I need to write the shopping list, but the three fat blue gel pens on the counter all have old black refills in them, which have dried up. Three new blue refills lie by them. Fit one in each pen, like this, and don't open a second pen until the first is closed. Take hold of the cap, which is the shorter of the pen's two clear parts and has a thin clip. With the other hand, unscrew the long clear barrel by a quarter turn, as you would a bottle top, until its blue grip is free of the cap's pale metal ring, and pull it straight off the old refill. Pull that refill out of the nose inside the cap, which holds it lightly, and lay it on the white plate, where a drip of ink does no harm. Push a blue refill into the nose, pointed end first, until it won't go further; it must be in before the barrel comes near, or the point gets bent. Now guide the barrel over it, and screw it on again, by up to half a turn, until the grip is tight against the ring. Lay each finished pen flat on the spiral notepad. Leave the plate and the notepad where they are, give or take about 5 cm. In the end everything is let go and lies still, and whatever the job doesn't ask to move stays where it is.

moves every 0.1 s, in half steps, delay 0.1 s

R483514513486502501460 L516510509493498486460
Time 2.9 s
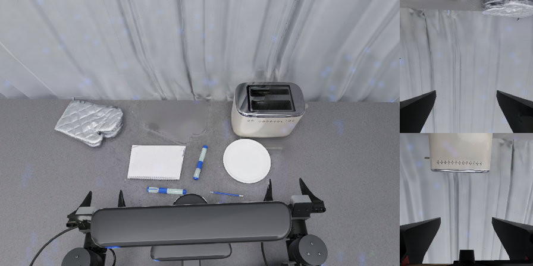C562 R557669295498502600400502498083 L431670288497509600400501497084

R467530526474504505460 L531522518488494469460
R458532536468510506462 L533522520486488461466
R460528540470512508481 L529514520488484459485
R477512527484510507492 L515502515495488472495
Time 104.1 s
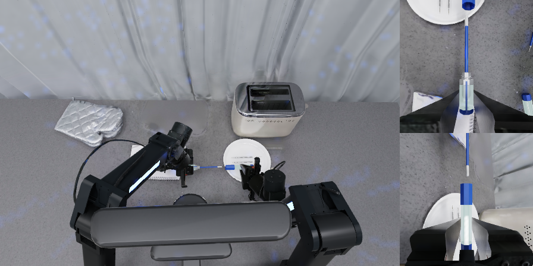C562 R533713321460554574504420560017 L489709319528596507504506400018

hold
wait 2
R496500502500498502490
R492500504500496506490
R480500501500496506490
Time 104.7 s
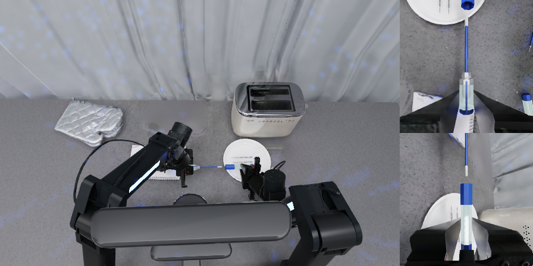C562 R533712322460553575505420560017 L489709319528596507504506400018

R470502498
R454500496
R448498497
R444498495
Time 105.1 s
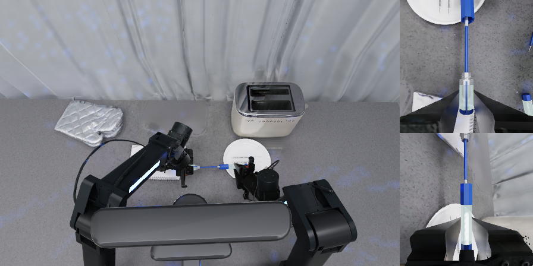C562 R526712321457552574505420560017 L489709319528596507504506400018

R452498498
R460500496
R474502499
R478504497
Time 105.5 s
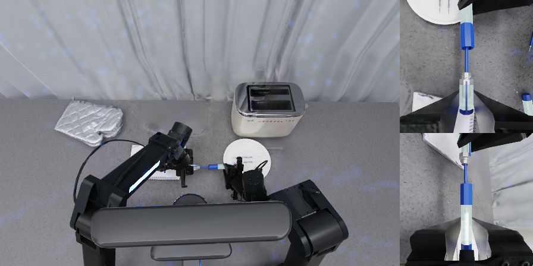C562 R516711321457552574505420559017 L489709319528596507504506400018

R480504497
R480504497
R484504497
R486506497
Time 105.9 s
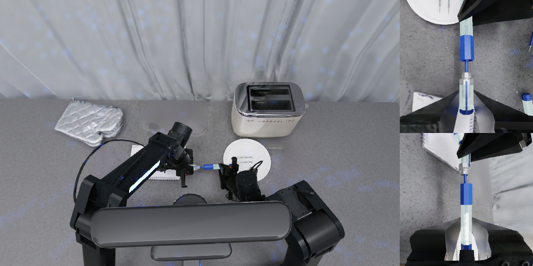C562 R513710321457552574505420559017 L489709319528596507504506400018

R486506497
R484504497
R490504497
R496506498
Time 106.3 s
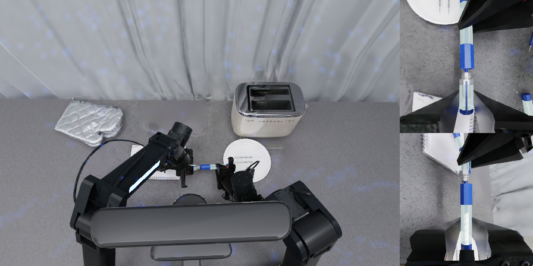C562 R510710320457552574505420559017 L489709319528596507504506400018

R500506500
R500506500
R500506500
R500506498
R500504498
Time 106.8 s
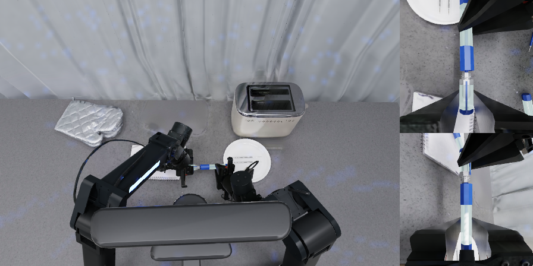C562 R510710321458552574505420560017 L489709319528596507504506400018

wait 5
R500498500
R498498502
R496496502
R496494502
R496496500
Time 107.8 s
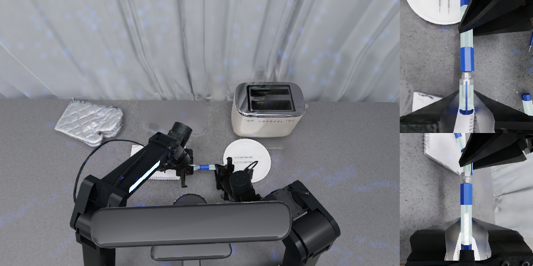C562 R510711320458553573505420560017 L489709319528596507504506400018

R496496500
R496496500
R498498502
R496496502
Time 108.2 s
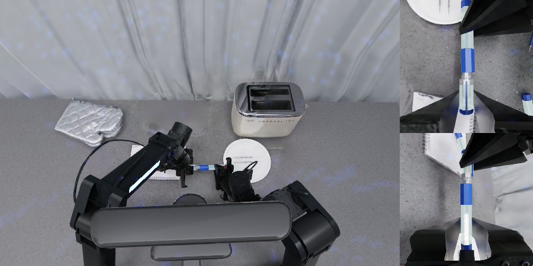C562 R509711320458553574505421560017 L489709319528596507504506400018

R496496502
R494496502
R492496500
R486496499
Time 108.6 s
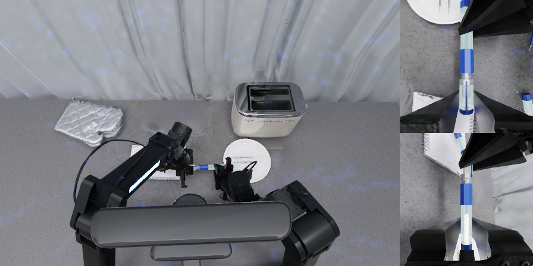C562 R509711320458553574505420560017 L489709319528596507504506400018

R484496499
R488496499
R494498500
R494498500
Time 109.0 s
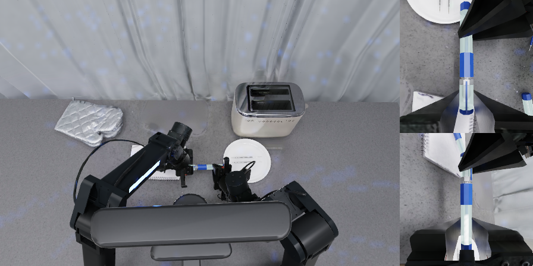C562 R508711320459553574505420560017 L489709319527596507504506400018

R494496500
R494496500
R496496500
R496496500
R496498500
R496498500
R496496500
R496498500
R496498500
R496498500
R496498500
hold
R498498500486498501490 L502500498514502501490
R498500500470496500490 L502500500530504502490
R502500500460496498490 L506498502540504502490
R504502498458498498490 L508500502542506502490
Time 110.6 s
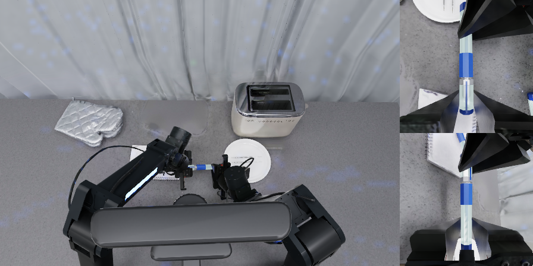C562 R507710321457563565503430571017 L488709319526594521504521402018

R504504496456498498490 L510500503542506500490
R506504496456500498490 L510500501542508500490
R508502496456500498490 L510498501542508500490
R508502498458498496490 L510498501542508502490
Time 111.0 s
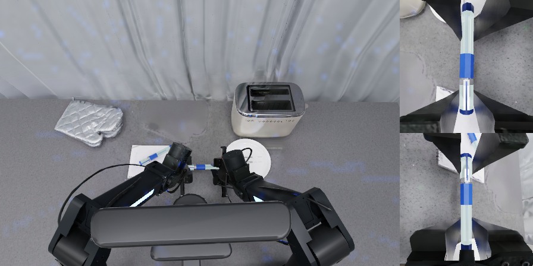C562 R506711320457579544500451587017 L488708320525585546502547412018

R506504498458498496490 L510500501540508502490
R508504496456498496490 L510500499540508502490
R508504496456500498490 L510498499540510502490
R508504496456500498490 L510498497542510502490
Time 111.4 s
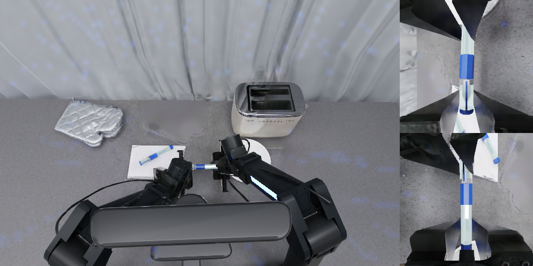C562 R506711320458587524497473596017 L488709320524573564500566425018

R510502497458500496490 L510500497540510502490
R512502497456500496490 L512498499542508502490
R512500499470502498490 L512496499526506499490
R510500497484506499490 L512496497512506501490
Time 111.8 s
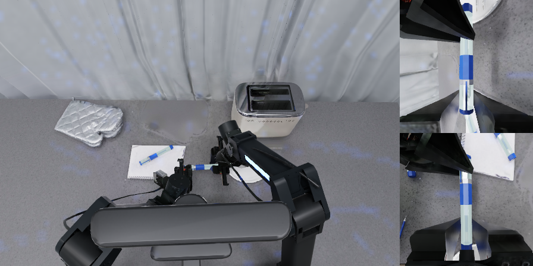C562 R506711320459591499493498600017 L488709320525555580497583444018

R510500495492506500515 L510498497504506500490
R510504497494506498515 L510500497
R510504497494506498513 L510500497
R516508495494504494500
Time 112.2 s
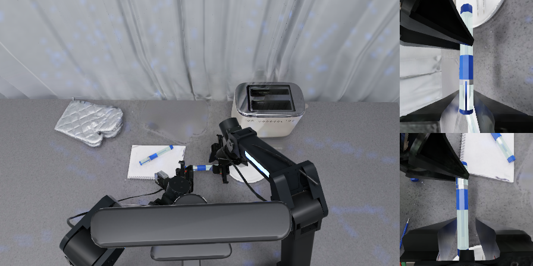C562 R505710320457590499494499600030 L489709319527554580496583445018

R516508495496504494500
R512506495496502496500
R508506496
R524488497500500498500
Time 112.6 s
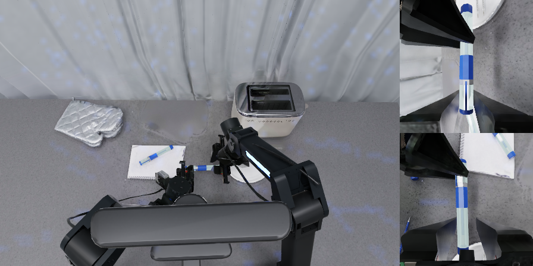C562 R506710320458591498496500600031 L490709319528554580495583445018

R544474498
R564464497506500496500 L480504505488492497490
R570464496510498495500 L463510512476486491490
R550474493508498496500 L465508510476488491490
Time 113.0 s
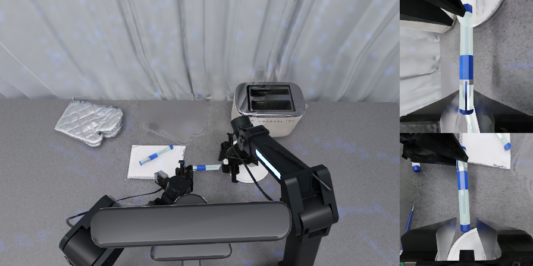C562 R515706320459591500498499600031 L488709320526557578497581442018

R552478493512498497500 L468510508475488489490
R561478491514498495500 L466512508471486488490
R552478497514498495500 L468508508477486489490
R526488501508498496500 L466510506473486489490
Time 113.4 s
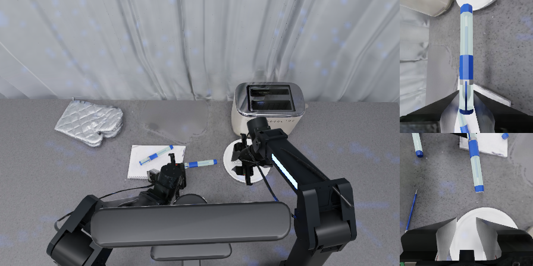C562 R527702318462592507498492600031 L480711323523568570508570429018

R502494500 L460512508467484486490
R500496500 L449512511463480484490
L450516507461480484490
R500496500 L452518508459480484490
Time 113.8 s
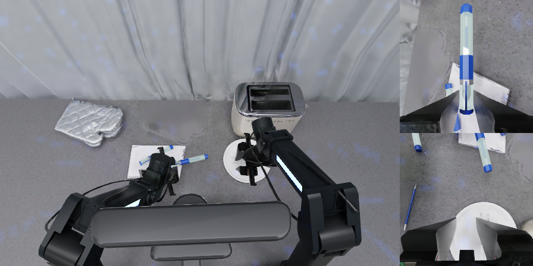C562 R528702318463592507498491600031 L472713326522578558522554419018

L452520506459480484490
L450522503459480484490
L450520503459480484490
L452520502457480484490
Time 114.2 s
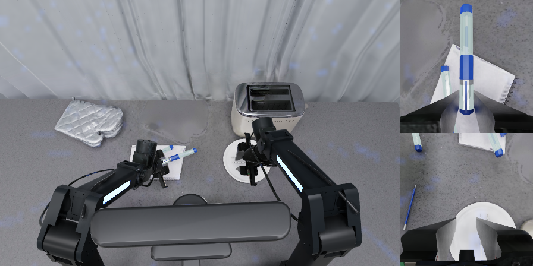C562 R528701318462592508497491600031 L463715329524587544535534413018

L452518500457480484490
L456528498459482484490
L462534496465484486490
L474530493472488491490
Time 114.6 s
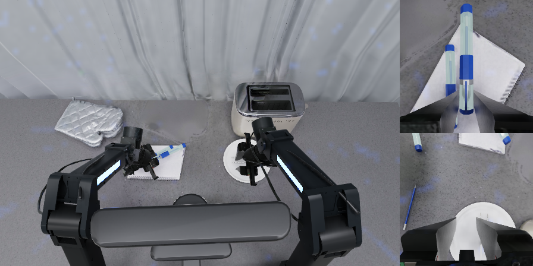C562 R528701318463592508497491600031 L453720333528593526549509413018

L489526489482492493490
L499526490490496495490
L502526492492496498490
L500520494494498498490
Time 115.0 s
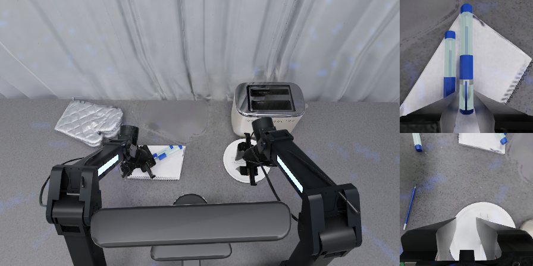C562 R528701318463592508497491600031 L451724332529594520551503414018

L500516494
L500516496
L500518494
L500518492494496498490
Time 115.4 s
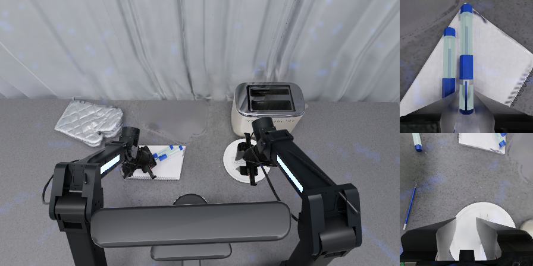C562 R528701318463592508497491600031 L451727333529593521551503414018

L500512494494496498490
L498508492
L496506492
L497506490
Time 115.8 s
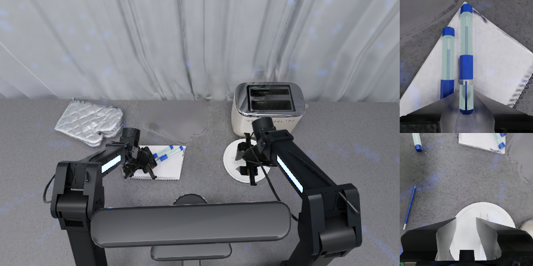C562 R528701318463592508497491600031 L452729333530593521551502414018

L497506490
L497506490
L496504492
L496504492
L496504494
L496504494
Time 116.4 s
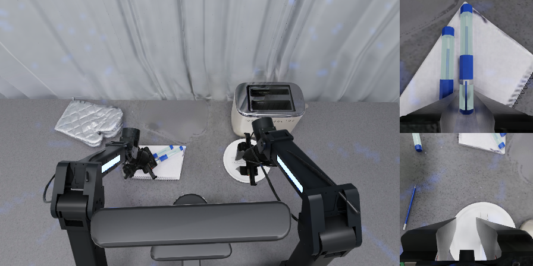C562 R528701318463592508497491600031 L452729332531593520552501415018

L496504494
L496504494
L496504496
L496504496
L496504496
L496502496
L496502496
L498502496
L498502496
L496502496
L496502498
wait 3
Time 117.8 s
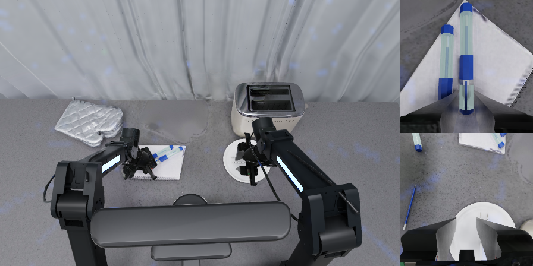C562 R528701318463592508497491600031 L452729332531593519552500415018

hold
L498502500500502500514
L500502500502502500508
L502500502502500498506
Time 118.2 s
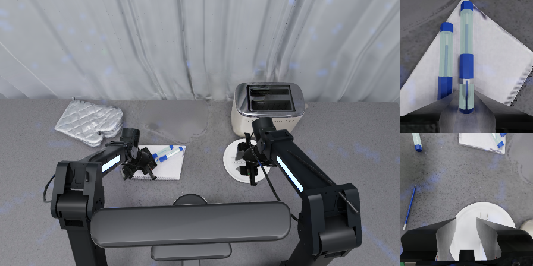C562 R528701318463592508497491600031 L451729331530594517552499414027

L501498510
L502498508
L502496508
L502480508
L502462508
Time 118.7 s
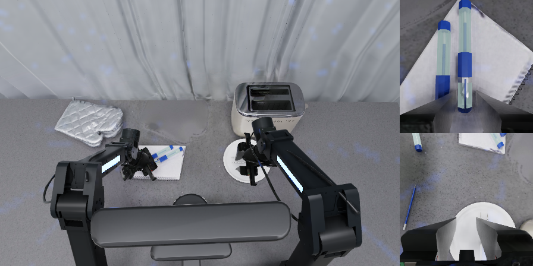C562 R528701318463592508497491600031 L451729331530594518552500414026

L504438508
L517416515506502492500
L523414489509508490511
L526424455507512490511
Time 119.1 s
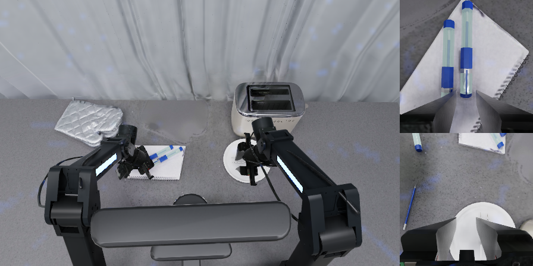C562 R528701318463592508497491600031 L449722329526595516553500415028

L529450435507516488506
L529470437509518488500
L529482441509518488500
L531480446511518489500
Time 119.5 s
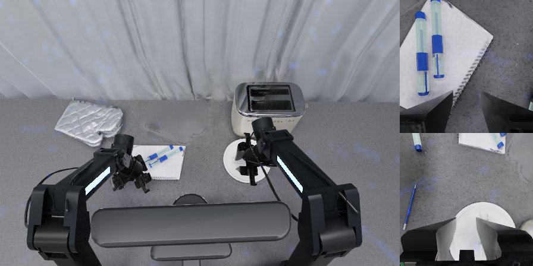C562 R528701318463592508497491600031 L449717314526596512547498412036

L533478448513518487500
L531478448513518487500
L531478448513518487500
L531480446511518487500
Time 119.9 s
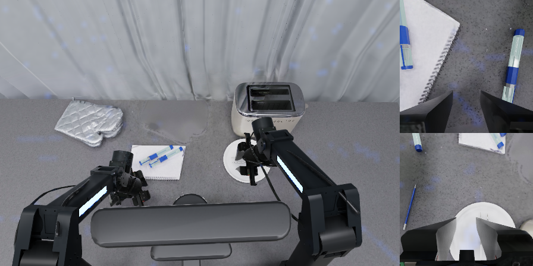C562 R528701318463592508497491600031 L450717299527596510539498408036

L531482446511518487500
L531488452511516487500
L530492461511514487500
L529494473511514487500
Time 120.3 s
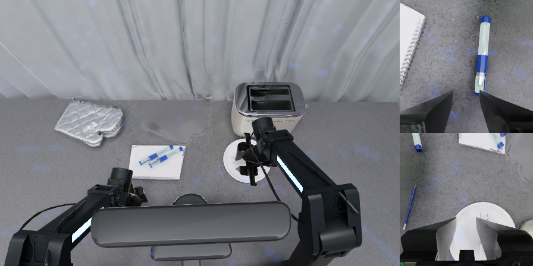C562 R528701318463592508497491600031 L451717285527596507531498405036

L527492485511510487500
L526498501511508487500
L525502513513506487500
L525504517513504487500
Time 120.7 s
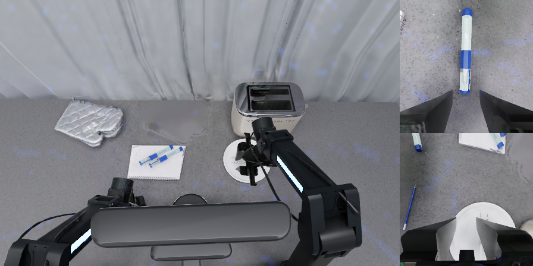C562 R528701318463592508497491600031 L452720279528596506527498404036

L525502517511504487500
L525500519509504486500
L525498519509504486500
L525498517511504487500
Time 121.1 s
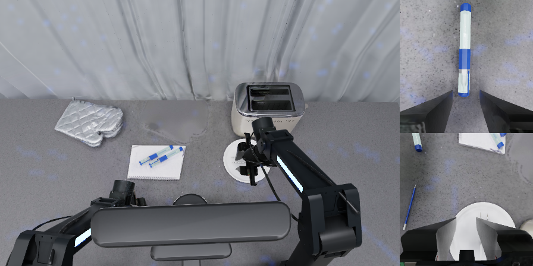C562 R528701318463592508497491600031 L452724279528596506526498403036

L525498517511504487500
L525492519511504487500
L525486519509502486500
L525484519509502486500
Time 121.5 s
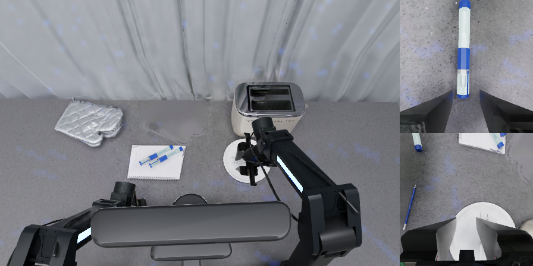C562 R528701318463592508497491600031 L452725278528596506526499403036

L525484517509502486500
L525484519509502486500
L525484519509502486500
L517488515507502490500
L510492509504502494500
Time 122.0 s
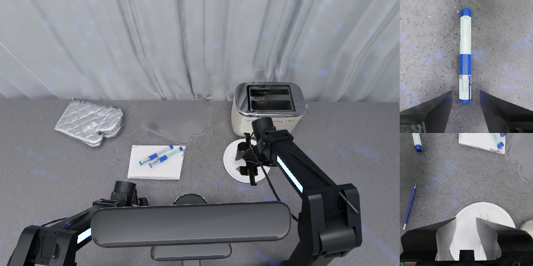C562 R528701318463592508497491600031 L454724280531595508525500403036

L506496504
L504498504
hold
hold
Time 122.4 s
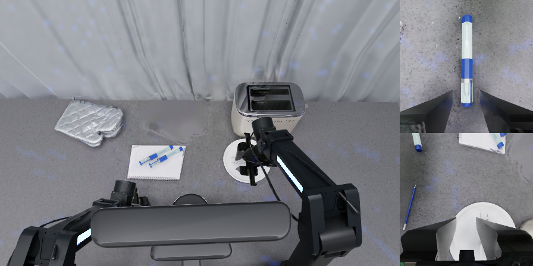C562 R528701318463592508497490600031 L455723281533594509524501403036

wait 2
L500510498
L500522498
L500530498
L500530500
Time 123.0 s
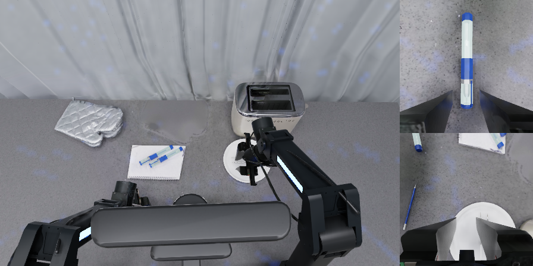C562 R528701318463592508497490600031 L455726280533594509524501403036

L500526502
L500522502
L500514500
L498508498
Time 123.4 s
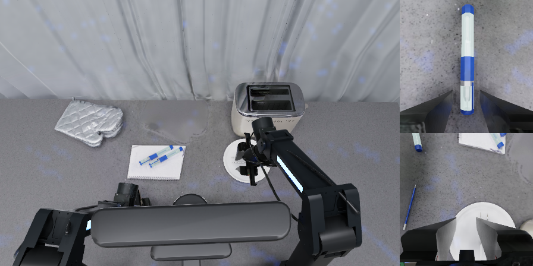C562 R528701318463592508497490600031 L455730281533594509524501403036

L498504498
hold
L500502498500500500464
L498502498500500500464
